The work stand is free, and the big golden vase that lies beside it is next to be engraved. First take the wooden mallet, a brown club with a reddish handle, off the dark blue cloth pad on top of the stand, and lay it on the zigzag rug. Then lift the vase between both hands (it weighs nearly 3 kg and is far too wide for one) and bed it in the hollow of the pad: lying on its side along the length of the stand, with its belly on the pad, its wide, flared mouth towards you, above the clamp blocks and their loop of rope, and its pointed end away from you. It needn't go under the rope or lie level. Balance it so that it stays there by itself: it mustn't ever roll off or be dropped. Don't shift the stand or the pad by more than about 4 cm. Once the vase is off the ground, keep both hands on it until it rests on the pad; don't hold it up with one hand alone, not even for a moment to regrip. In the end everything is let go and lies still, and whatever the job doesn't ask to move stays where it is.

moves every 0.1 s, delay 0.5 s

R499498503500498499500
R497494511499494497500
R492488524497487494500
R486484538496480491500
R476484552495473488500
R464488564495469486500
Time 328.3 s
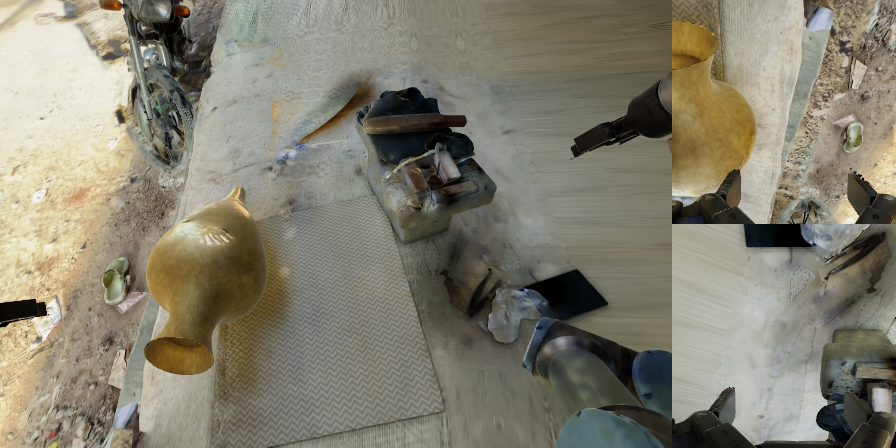C553 R602633381487589544403499475088 L343631317489587548403500477087

R449494575496466484500
R432503579497464483500
R416512579497463483500
R402521572497463483500
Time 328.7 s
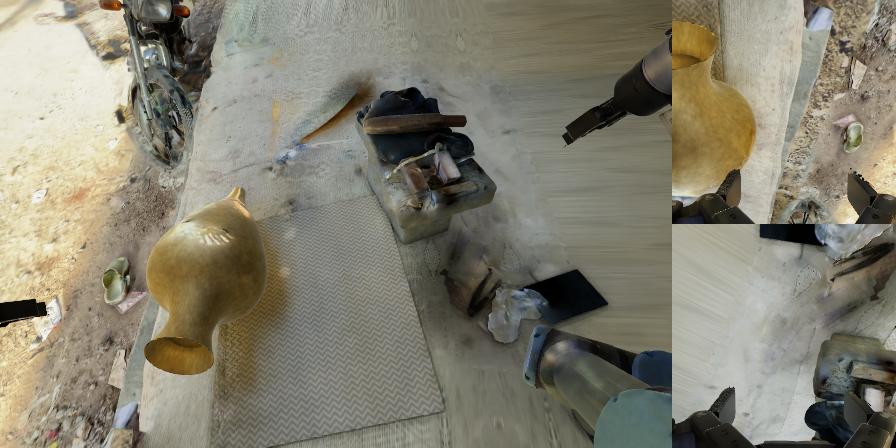C553 R598629390487591538409505458088 L343631317489587548403500477087

R394529562498466484500
R394533547500469486500
R403532534501474488500
R423527521501480491500
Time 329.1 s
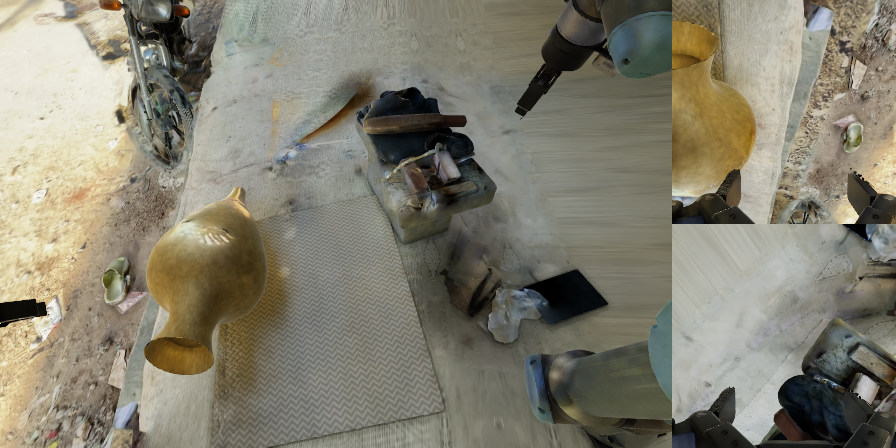C553 R578628416492595529438518424088 L343631317489587548403500477087

R450518511500487494500
R478508504500494497500
R494502502
R500500500
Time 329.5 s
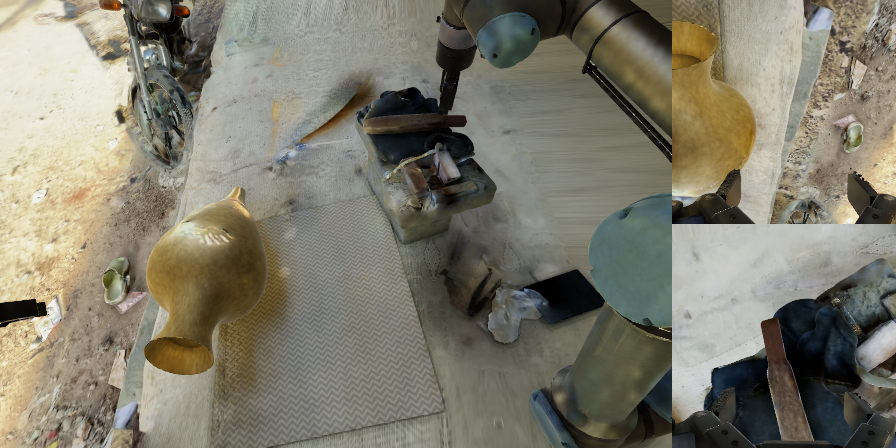C553 R545637436498597525474524406088 L343631317489587548403500477087

hold
hold
hold
R502506501500499501487
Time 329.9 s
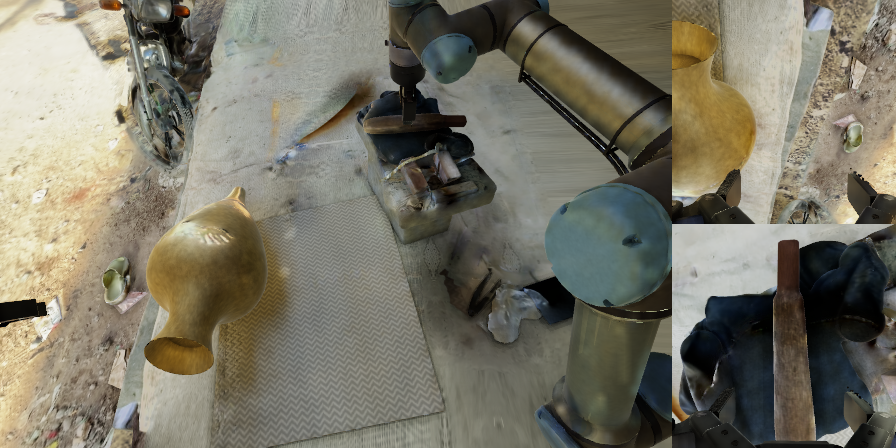C553 R524644441502597526495526404088 L343631317489587548403500477087

R503511502500498502487
R505516503500496502488
R504514503500496502500
R504511502500497501500
R503510502500498501491
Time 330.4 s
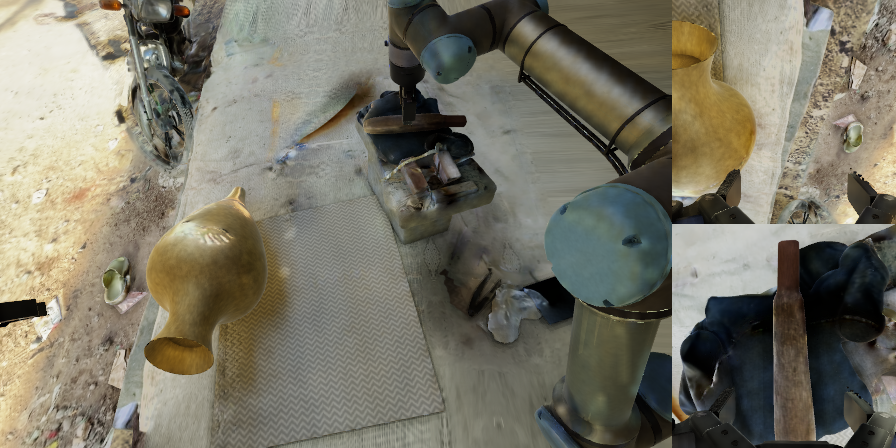C553 R524644441502597526495526404087 L343631317489587548403500477087

R503512502500498501490
R503515503500497502492
R503515503500497502500
R502511502
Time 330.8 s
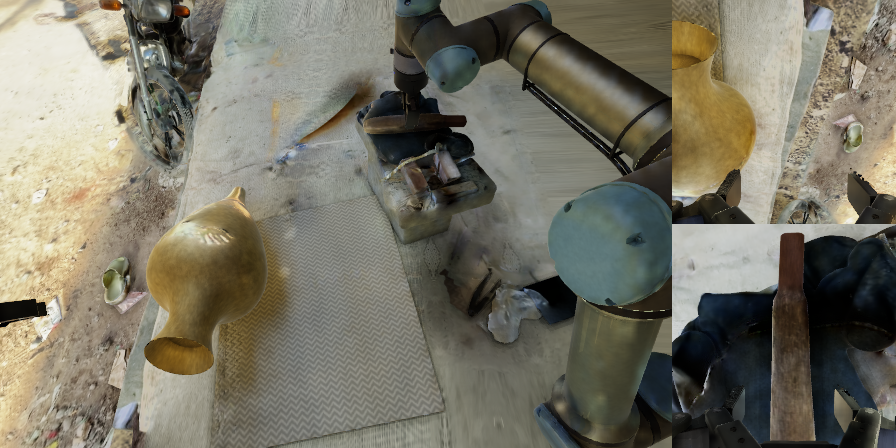C553 R525650442499597526499526403075 L343631317489587548403500477087

R501511503
R500512503
R500516504
R500517504
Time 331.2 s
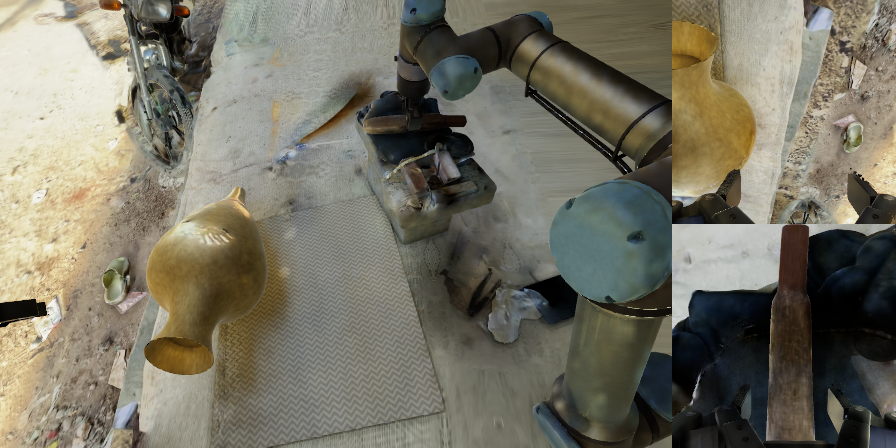C553 R526655443497597525501525403065 L343631317489587548403500477087

R500513504
R501509502499500500460
R501507500499500500460
R501506499498500500460
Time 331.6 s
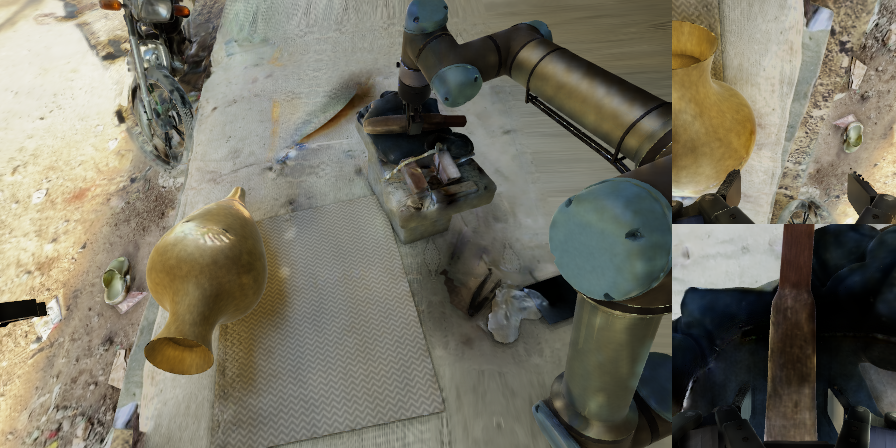C553 R526659444496597526502526403065 L343631317489587548403500477087

R501507498498500499460
R501510496497500499462
R501508497497500499462
R501508498498500499462
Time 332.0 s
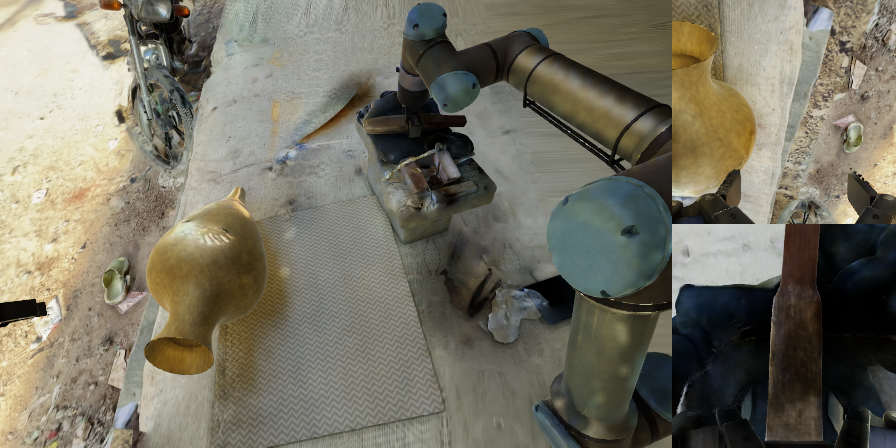C553 R526660445495596527502527404059 L343631317489587548403500477087

R501507498
R501507498
R501507498
R501507498
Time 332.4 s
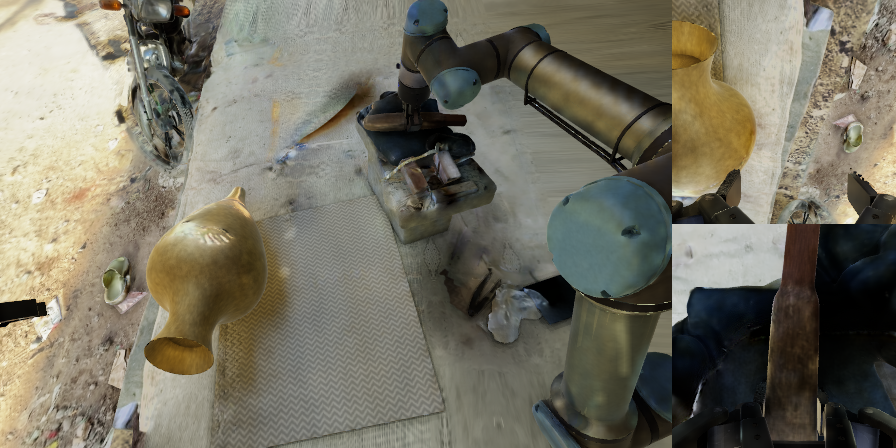C553 R526659445495596527502527404039 L343631317489587548403500477087

R501501498
R501495498
R500490498
R500489500
R500488500
R500486500
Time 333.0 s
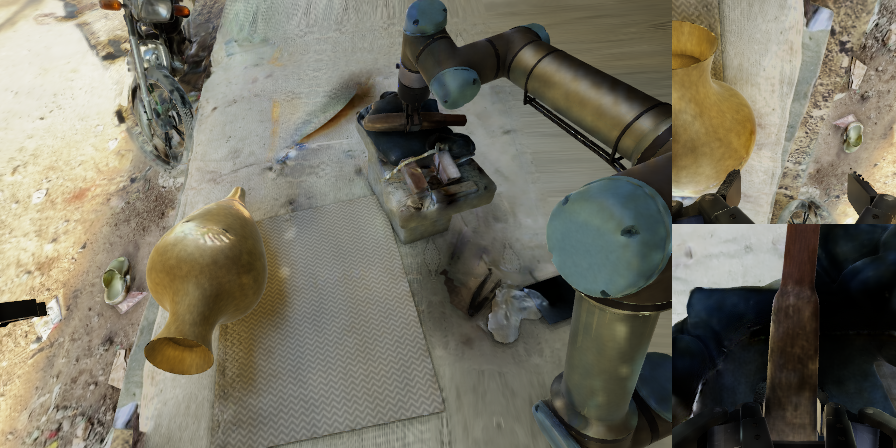C553 R526659445496596527502527404039 L343631317489587548403500477087

R500482501
R500482501
R500488500
R500495500
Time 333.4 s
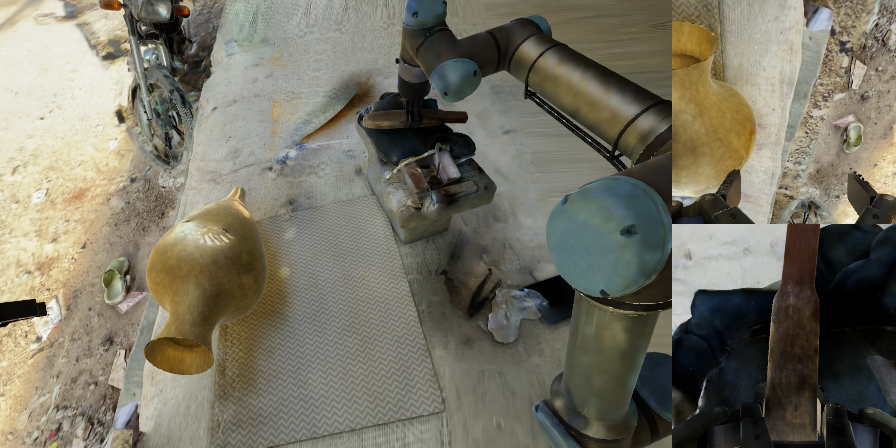C553 R526656444496597525502525403039 L343631317489587548403500477087

hold
hold
hold
hold
